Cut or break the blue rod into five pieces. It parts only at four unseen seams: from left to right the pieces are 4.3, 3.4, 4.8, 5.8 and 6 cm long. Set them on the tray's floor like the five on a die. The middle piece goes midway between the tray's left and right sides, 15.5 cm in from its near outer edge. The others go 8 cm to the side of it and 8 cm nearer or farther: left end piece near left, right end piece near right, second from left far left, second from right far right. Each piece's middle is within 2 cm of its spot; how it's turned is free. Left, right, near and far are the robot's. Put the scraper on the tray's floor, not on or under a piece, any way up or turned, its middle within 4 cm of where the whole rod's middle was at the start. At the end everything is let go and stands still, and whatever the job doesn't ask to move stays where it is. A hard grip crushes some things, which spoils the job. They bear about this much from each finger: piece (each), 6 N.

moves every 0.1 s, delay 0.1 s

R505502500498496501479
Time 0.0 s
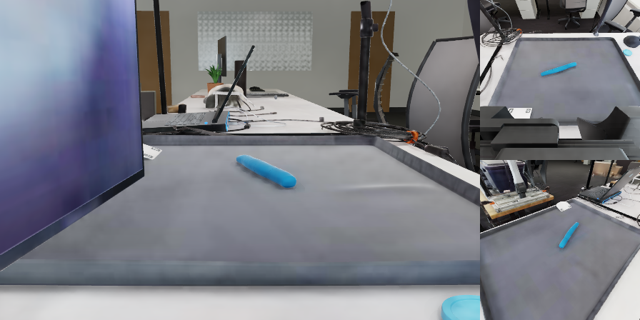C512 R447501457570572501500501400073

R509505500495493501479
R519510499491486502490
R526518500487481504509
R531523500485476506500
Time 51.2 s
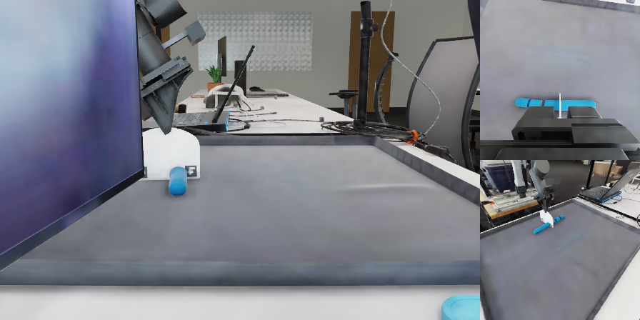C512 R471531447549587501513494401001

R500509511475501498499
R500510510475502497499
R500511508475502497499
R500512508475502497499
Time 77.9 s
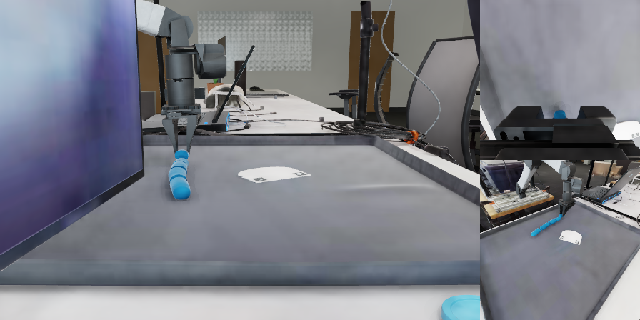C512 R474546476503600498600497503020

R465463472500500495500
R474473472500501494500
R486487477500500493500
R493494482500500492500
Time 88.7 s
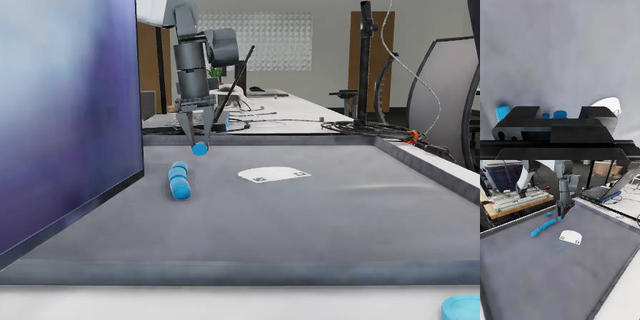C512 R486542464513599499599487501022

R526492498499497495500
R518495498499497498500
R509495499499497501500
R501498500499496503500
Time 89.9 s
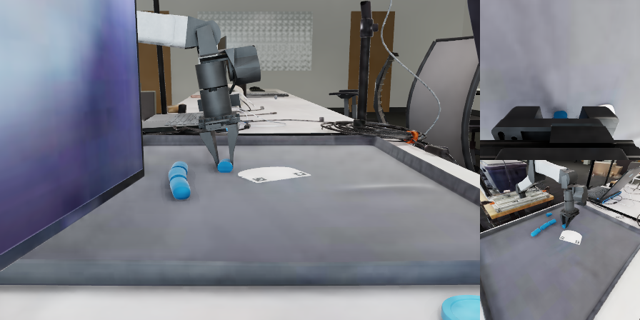C512 R497550463515599498599485500022

R498493502500496500500
R498493502500496500500
R498493502500496500500
R498493502500496500500
R498493502500496500500
R498493502500496500500
R498493502500496500500
R498493502500496500500
R498493502500496500500
R498493502500496500511
R498493502500496500511
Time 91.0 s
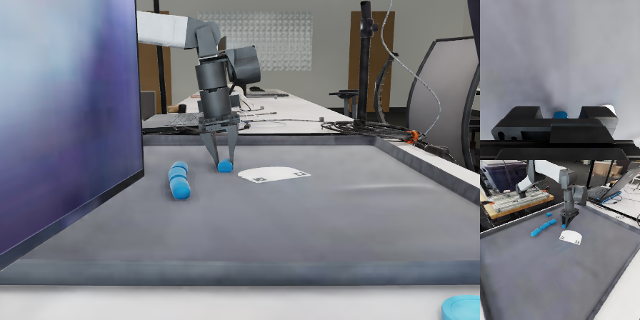C512 R497550463516599498599484500022

R496494502500496501507
R492495503500497503500
R492495503500497503500
R492495502500497503500
R492476502500497499500
R492458502500497496500
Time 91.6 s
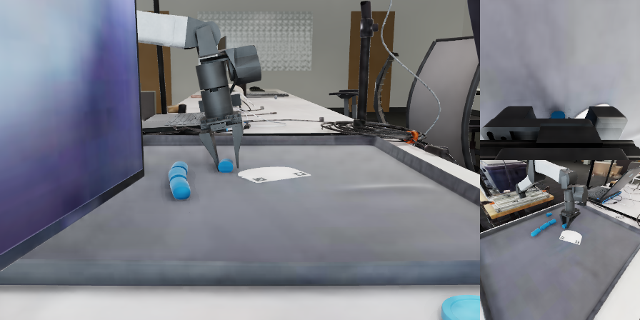C512 R499550463518598498598482500034

R488439501500496494519
R486421499500496492519
R489424499500496491509
R483435488499494495500
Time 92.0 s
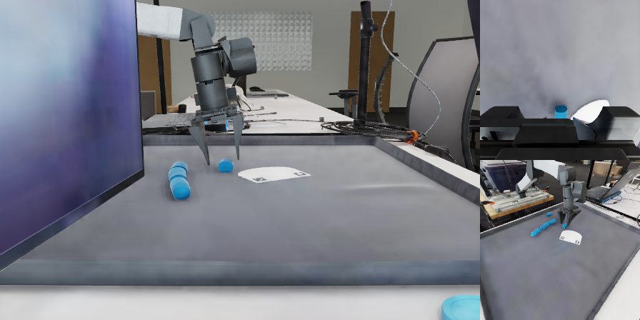C512 R496544462519598498598481500053

R474454476498493501500
R469470469498492505500
R466477465498491507500
R466476467498490507500
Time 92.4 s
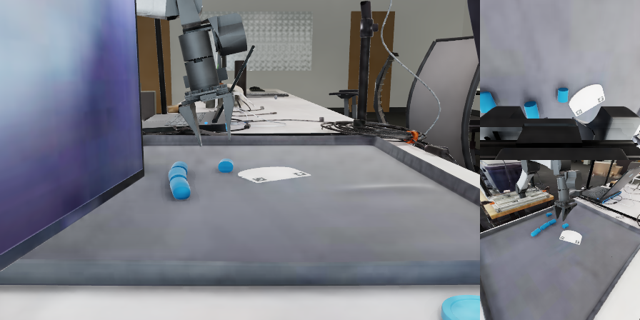C512 R492537454518598497598482502052

R467473470499488507500
R475469482500488504500
R477474485500489503500
R479479489500489503500
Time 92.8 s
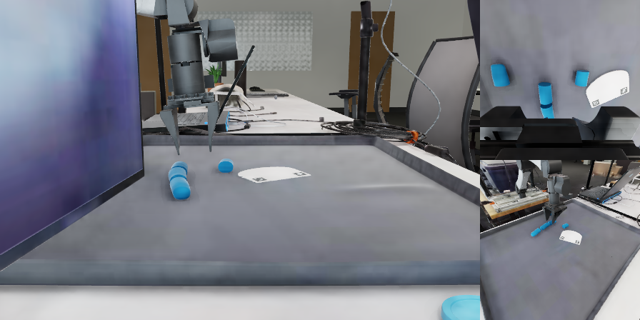C512 R484538443509599495599491506052

R479482490501490503500
R484482491501491502500
R488478494501492500500
R493477500501493498500
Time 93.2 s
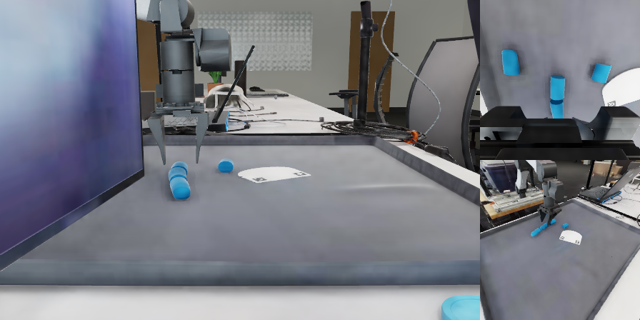C512 R478542437501600495599499511052

R496478505501494497500
R498479507501495496500
R500479506501495495500
R503479506501495494500
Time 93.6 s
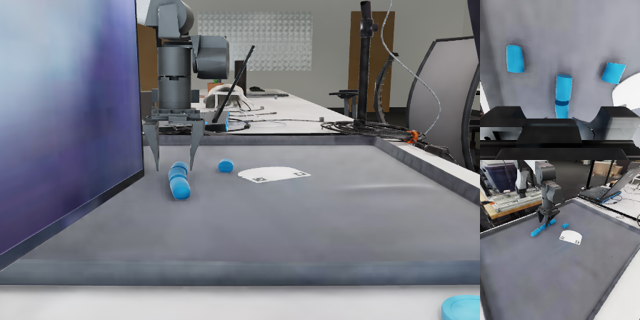C512 R476545436498600496599503513052

R505478506501495494500
R507476506501495493500
R506475505501496493500
R505475506501496494500
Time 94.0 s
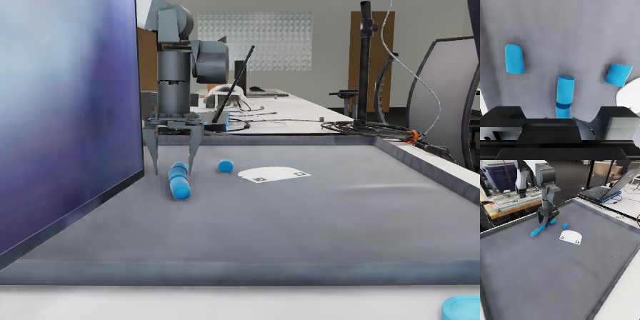C512 R475547436497600496599503513052

R504475506501496494500
R504474506501496494500
R504474506501496494500
R504475505501496494500
